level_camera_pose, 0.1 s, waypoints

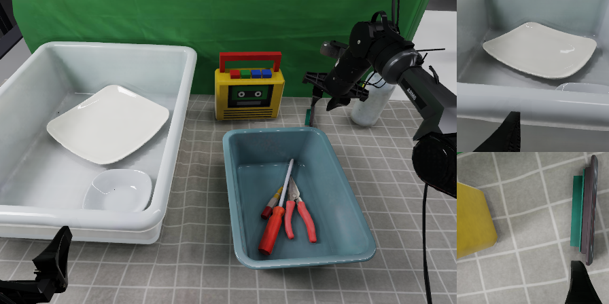R 245 426 558, -7 93 37, 96 16 -22, 34. L -255 358 165, -1 24 97, 100 -4 2, 100. Camera 516, 3 74 67, 100 -4 0
R561606389493593537596516478034 L436589291499524597600496502100

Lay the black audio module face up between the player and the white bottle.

R561606390493592537596516478035
